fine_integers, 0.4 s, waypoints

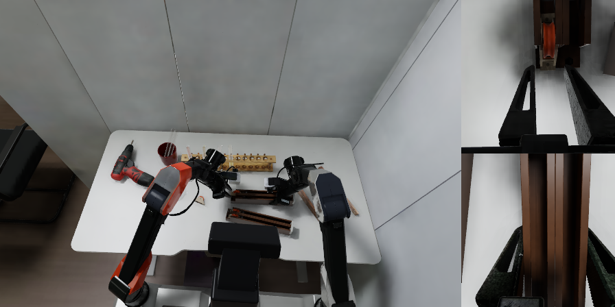R 383 -141 29, -2 50 -86, 100 4 0, 42. L 385 34 42, 1 -56 -83, -100 -3 1, 25. Camera -92 4 1042, 56 3 -83, 8 -100 1
38325,-14058,2886,-18833,-19559,-5054,4192,38506,3355,4197,19163,-18495,5839,2531

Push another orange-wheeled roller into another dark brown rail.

38325,-14058,2886,-18849,-19540,-5049,0,38731,4287,4663,19133,-18406,6045,2612
